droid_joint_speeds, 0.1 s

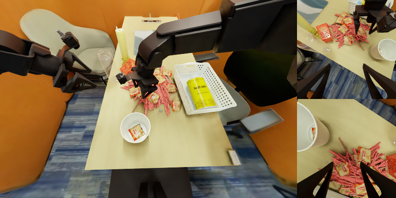R joints -89 13 106 -91 -76 40 53, 462 49 104, -16 24 -96, 87 50 -2, 68. L joints 67 -75 -73 119 82 -18 -50, 464 226 187, 29 -55 -79, -88 -47 1, 82. Torso joints 120. Base. Camera 221 24 443, 51 -2 -86, -2 -100 1

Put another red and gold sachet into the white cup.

[0.16, 0.03, -0.10, 0.59, 0.18, 0.43, -0.38, 0.31, 0.00, 0.00, 0.00, 0.00, 0.00, 0.00, 0.00, 0.18, 0.000, 0.000, 0.000, 0.00]
